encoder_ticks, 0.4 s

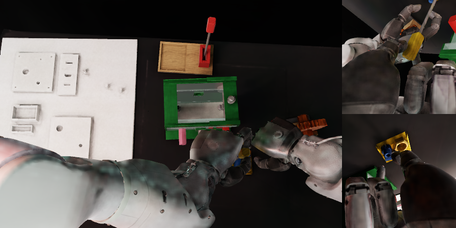R joints 112 -44 -61 106 -92 -19 -9, 370 -156 54, -8 12 -99, -89 -46 1, 24, tips -42 -81 197, -39 -110 196, -20 -78 101, 0 -78 92, 18 -85 81. L joints 128 -2 -52 118 -31 -50 -31, 352 -112 183, 3 -52 -85, 100 2 2, 16, tips -45 85 193, -43 109 193, -20 76 99, 0 77 93, 18 84 83. Camera 248 51 965, 24 0 -97, 0 -100 0
3322,1546,1355,3255,997,1836,1945,24,-42,-81,197,-39,-110,196,-20,-78,101,0,-78,92,18,-85,81,3509,2025,1460,3395,1697,1474,1700,16,-45,85,193,-43,109,193,-20,76,99,0,77,93,18,84,83

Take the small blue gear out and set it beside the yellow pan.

3291,1554,1365,3248,1004,1815,1920,24,-42,-81,197,-39,-110,196,-20,-78,101,0,-78,92,18,-85,81,3509,2025,1460,3395,1697,1474,1700,0,-45,85,193,-43,109,192,-20,76,99,0,77,93,18,84,83
